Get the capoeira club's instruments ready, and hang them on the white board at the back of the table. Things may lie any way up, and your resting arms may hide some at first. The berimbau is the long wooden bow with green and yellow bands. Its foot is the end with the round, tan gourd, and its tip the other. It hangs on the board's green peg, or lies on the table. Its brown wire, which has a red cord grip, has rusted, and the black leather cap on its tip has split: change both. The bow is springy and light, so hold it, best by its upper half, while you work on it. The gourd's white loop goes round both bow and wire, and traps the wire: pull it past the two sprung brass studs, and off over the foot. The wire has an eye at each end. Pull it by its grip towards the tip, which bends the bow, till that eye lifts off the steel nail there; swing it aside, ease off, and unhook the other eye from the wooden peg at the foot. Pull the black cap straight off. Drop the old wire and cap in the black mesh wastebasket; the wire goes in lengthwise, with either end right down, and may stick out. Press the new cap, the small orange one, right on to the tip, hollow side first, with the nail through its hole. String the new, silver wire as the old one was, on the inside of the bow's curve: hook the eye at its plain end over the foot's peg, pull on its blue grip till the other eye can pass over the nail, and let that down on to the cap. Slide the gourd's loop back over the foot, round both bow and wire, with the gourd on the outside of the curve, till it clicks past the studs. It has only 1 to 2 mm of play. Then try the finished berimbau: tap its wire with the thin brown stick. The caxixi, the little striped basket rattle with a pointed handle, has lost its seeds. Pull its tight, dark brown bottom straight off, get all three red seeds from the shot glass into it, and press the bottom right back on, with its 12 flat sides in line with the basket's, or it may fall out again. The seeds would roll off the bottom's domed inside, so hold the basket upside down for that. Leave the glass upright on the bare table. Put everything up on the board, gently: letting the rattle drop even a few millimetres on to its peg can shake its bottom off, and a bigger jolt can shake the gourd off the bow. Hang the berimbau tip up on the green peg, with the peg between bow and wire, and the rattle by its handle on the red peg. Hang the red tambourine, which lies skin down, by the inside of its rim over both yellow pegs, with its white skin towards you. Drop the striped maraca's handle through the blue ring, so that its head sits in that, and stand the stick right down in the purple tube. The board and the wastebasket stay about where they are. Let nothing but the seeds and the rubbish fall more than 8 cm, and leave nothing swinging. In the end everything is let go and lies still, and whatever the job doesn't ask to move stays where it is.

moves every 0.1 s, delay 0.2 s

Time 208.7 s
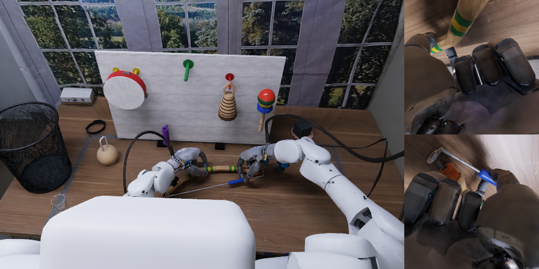C546 R537733420482592466517469406009e593657325 L503734433544590505488500599014e417678323

R497499499
R497499500
R498499500
R496498499
R495498499500501501495
R494497499
R494496499500501501495
R495497500
R495497500
R496497500
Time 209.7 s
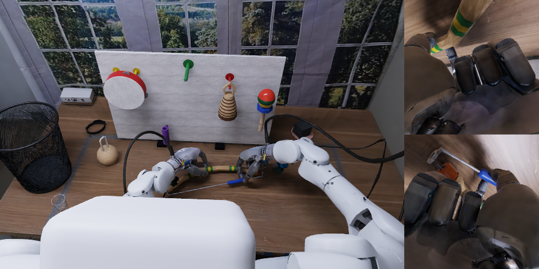C546 R536733420481592466515469406009e593657325 L503734433544590505488500599014e417678323

R496497500
R496498500
R496498500
R496498500
R496498500
R496498500
R497498500
R497498500
R498499500
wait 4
R497500501
R495500502500501500495
R494500503500503500495
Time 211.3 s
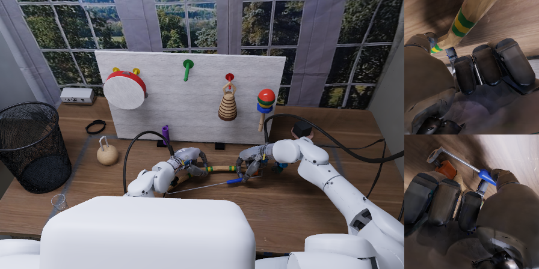C546 R536732420481592466515469406009e593657325 L503734433544590505488500599014e417678323

R494500503
R496500501
hold
hold
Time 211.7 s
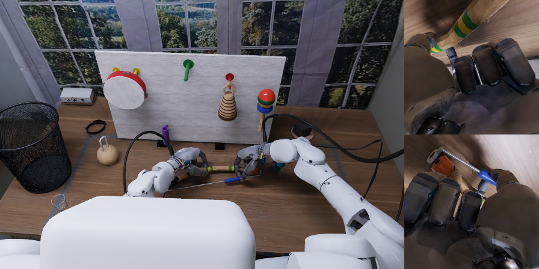C546 R534732421479592467513469406009e592658325 L503734433544590505488500599014e417678323

hold
R498500501500502500495
R496501502500504500495
R495501503500504500495
R494501503500503500495
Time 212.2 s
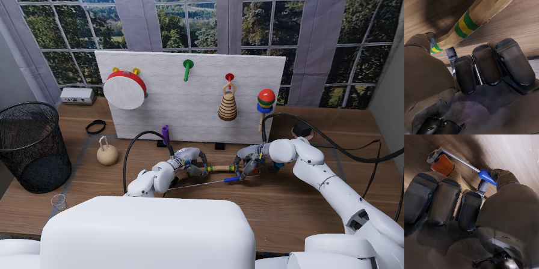C546 R533732422479592467510469406009e592658325 L503734433544590505488500599014e417678323

R497500502500502500518
R499500500500501500518
R500500500500500500512
hold
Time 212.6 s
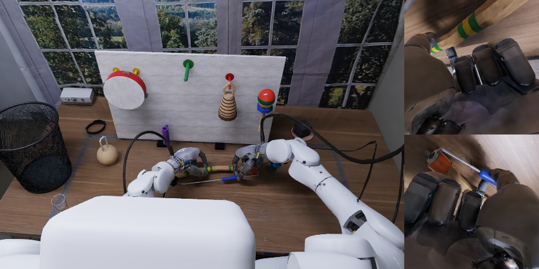C546 R532732423478592468507469405014e591659325 L503734433544590505488500599014e417678323

hold
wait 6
R502491503
R504481507
R495478516507503501516
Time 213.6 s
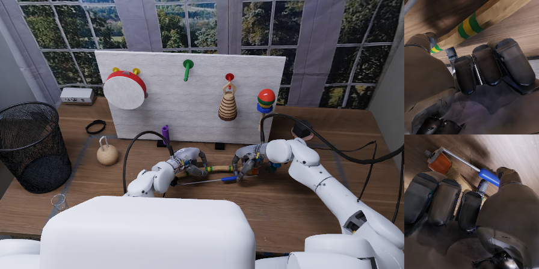C546 R532732423478592467508468405021e591659325 L503734433543590505488500599014e417678323

R486481522513506501516
R477491517515506502508
R472498515515506502500
R477501510511504502500
